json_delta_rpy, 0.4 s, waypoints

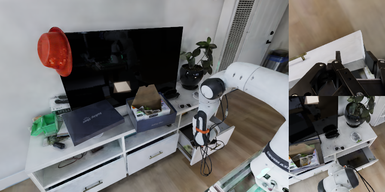R 404 -140 265, -9 -19 -98, 42 88 -21, 45. Camera -40 615 1229, 74 -40 -53, -47 -88 1

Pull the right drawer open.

{"arm": {"position": {"x": -28.4, "y": -27.3, "z": 1.8}, "rotation": {"roll": -1.1, "pitch": 2.4, "yaw": -0.1}}}
